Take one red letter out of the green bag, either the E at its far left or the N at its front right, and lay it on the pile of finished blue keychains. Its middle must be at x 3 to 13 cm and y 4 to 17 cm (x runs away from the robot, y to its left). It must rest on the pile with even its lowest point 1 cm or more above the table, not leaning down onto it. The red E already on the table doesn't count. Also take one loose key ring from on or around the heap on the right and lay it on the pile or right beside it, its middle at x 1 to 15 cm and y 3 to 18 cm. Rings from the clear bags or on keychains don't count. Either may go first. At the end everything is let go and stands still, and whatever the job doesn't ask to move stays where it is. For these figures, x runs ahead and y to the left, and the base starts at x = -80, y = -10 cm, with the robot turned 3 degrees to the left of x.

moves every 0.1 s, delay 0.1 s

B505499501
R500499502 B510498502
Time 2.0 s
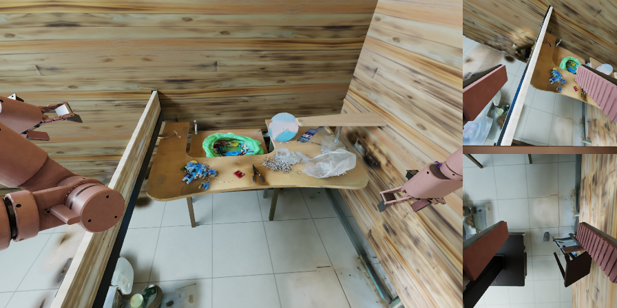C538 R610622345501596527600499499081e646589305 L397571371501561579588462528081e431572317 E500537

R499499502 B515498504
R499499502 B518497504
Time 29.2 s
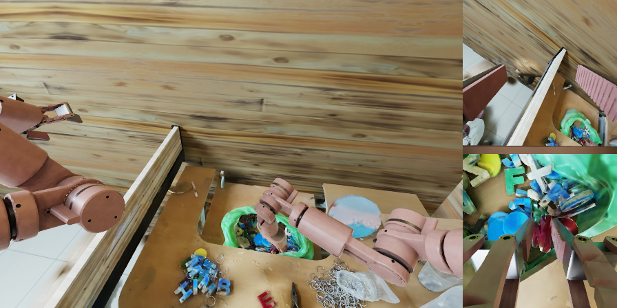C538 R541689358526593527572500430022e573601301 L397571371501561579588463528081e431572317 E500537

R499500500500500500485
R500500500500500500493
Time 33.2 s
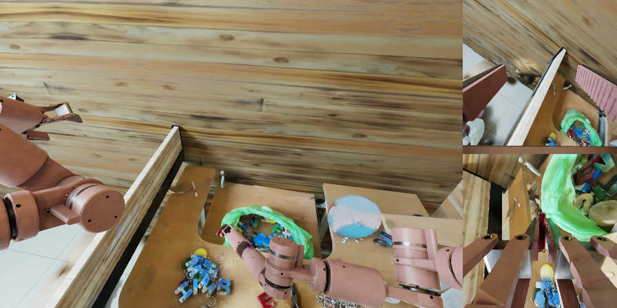C538 R492667360464554576558577473008e587612293 L397571371501561579588463528081e431572317 E500537

R462501447499486513500e510508490
R473501456498489510500e508505493
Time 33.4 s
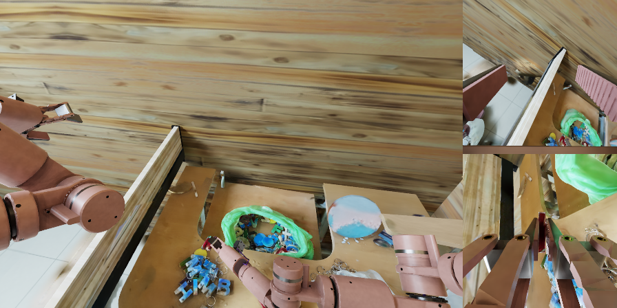C538 R482667348449549571552583480008e589614290 L397571371501561579588463528081e431572317 E500537

R486501473499493505500e505503497
R496501491e503501499
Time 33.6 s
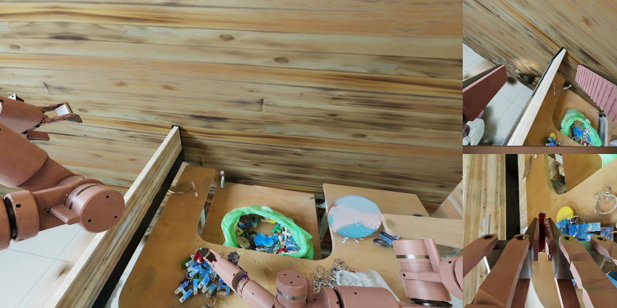C538 R477667341441546567548586482008e590615289 L397571371501561579588463528081e431572317 E500537

hold
hold
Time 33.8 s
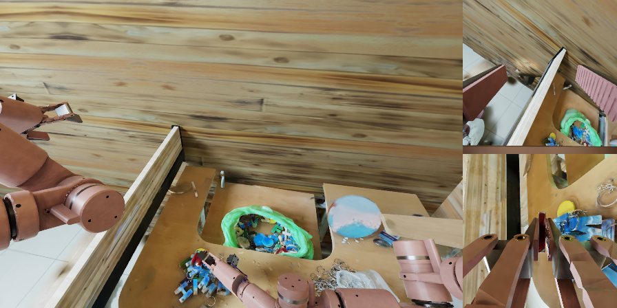C538 R476667338439545565547587484008e591615289 L397571371501561579588463528081e431572317 E500537

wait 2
R501506500e500501497
R501519499e498504491
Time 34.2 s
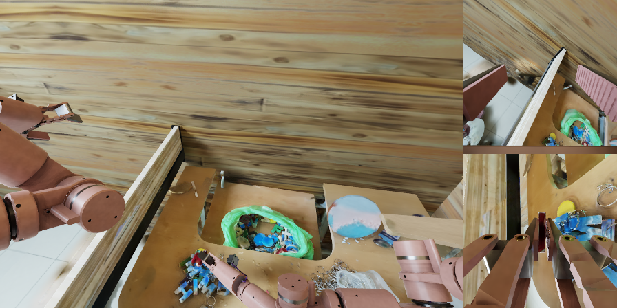C538 R476667338439545565547587484008e591615288 L397571371501561579588463528081e431572317 E500537

R501522497e497505490
R501511497e499502495
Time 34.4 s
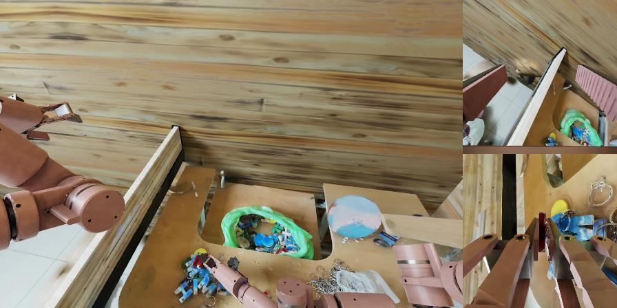C538 R477672338440545566547587484008e590616287 L397571371501561579588463528081e431572317 E500537

hold
hold
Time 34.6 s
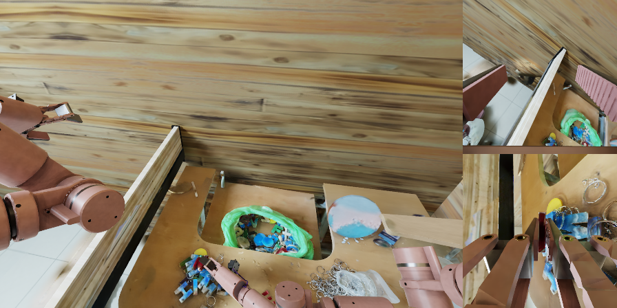C538 R477673338440545566547587484008e590617286 L397571371501561579588463528081e431572317 E500537

hold
hold
R500500500500500500509
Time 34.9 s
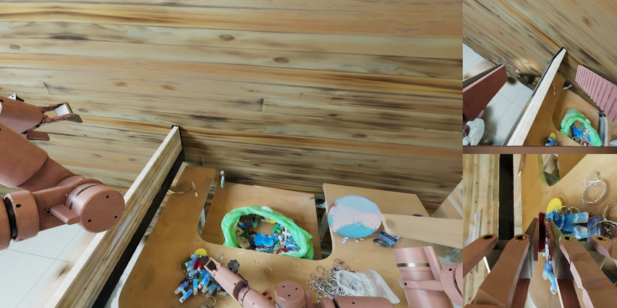C538 R477674338440545566547587484008e590617286 L397571371501561579588463528081e431572317 E500537

R500500500500500500509
R500499500500500500507
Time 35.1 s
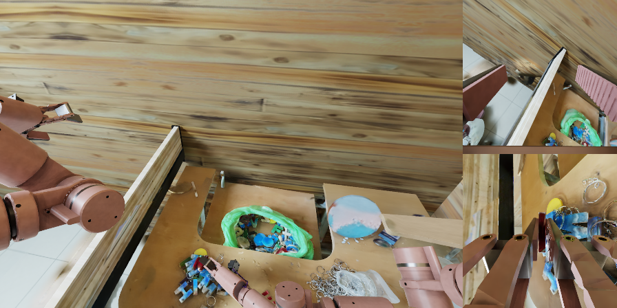C538 R477674338440545566547587484012e590617286 L397571371501561579588463528081e431572317 E500537

hold
hold
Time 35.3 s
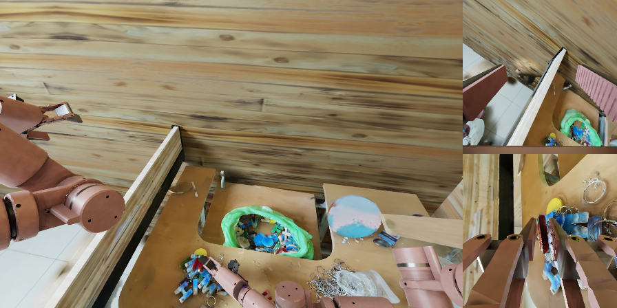C538 R477674338440545566547587484015e590617286 L397571371501561579588463528081e431572317 E500537

hold
hold
R503497497
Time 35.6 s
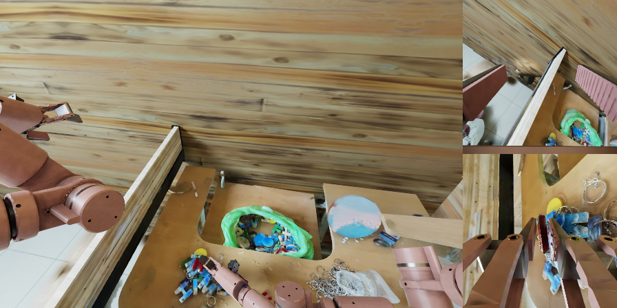C538 R477674338440545566547587484015e590617286 L397571371501561579588463528081e431572317 E500537

R506494495499500501500
R508494493
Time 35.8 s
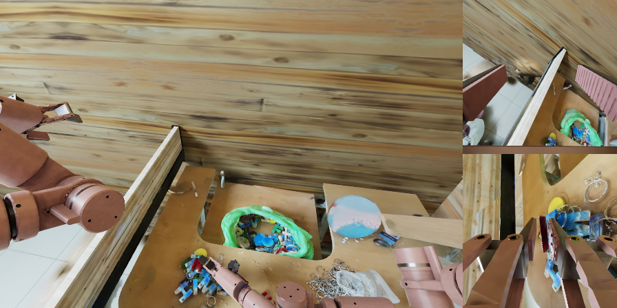C538 R477672337439545565547587484015e590617286 L397571371501561579588463528081e431572317 E500537

R509494492
R509495491e511505492
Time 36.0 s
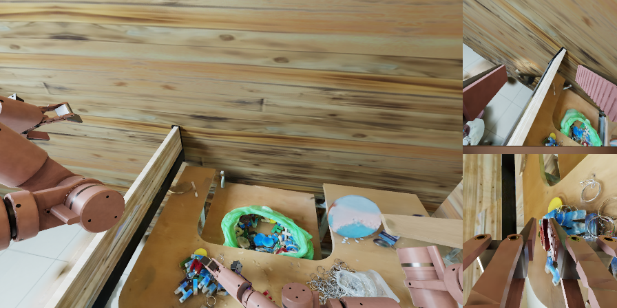C538 R479671335439545565546587483015e593617286 L397571371501561579588463528081e431572317 E500537

R507492494e509504494
R506489498
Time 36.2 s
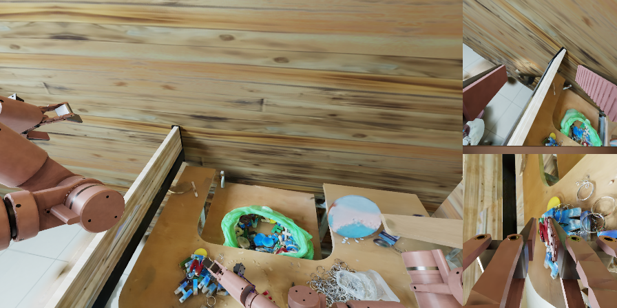C538 R481670333439546565547587483015e596618285 L397571371501561579588463528081e431572317 E500537

R504487499
R505487499
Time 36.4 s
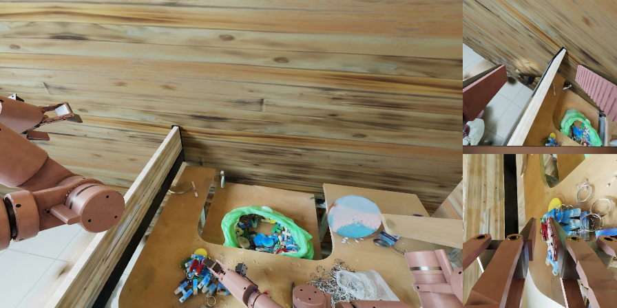C538 R482667333439546565546587482015e597618285 L397571371501561579588463528081e431572317 E500537

R505487499
R505487499
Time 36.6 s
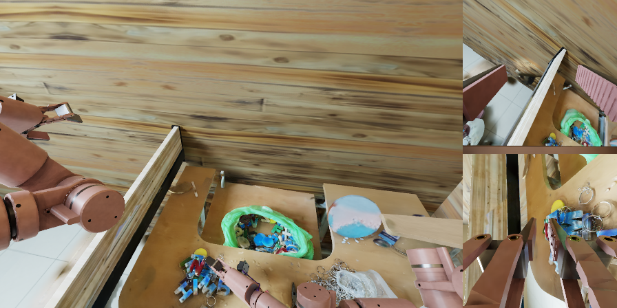C538 R483665333439546565546587482015e598618286 L397571371501561579588463528081e431572317 E500537

R504487499
R503492500
